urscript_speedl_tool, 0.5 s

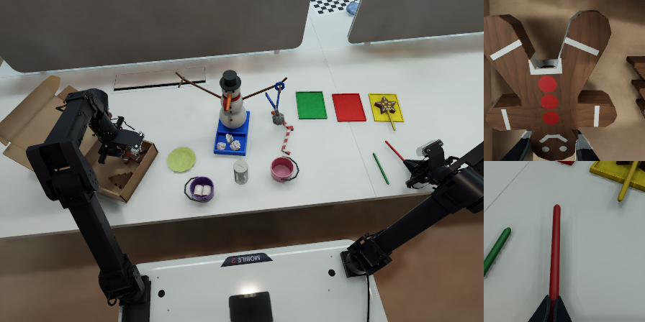R 515 793 437, -38 56 74, 89 -2 46, 6. L -420 777 482, -1 100 0, -17 0 -99, 30. Camera 824, -2 87 49, 100 2 0

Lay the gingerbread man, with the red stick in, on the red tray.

speedl(in_tool([0.060, -0.123, 0.023, -0.03, 0.08, -0.18]), a=5) # right
rq_move(255) # right
speedl(in_tool([0.080, -0.018, -0.072, 0.12, 0.16, 0.05]), a=5) # left
rq_move(255) # left
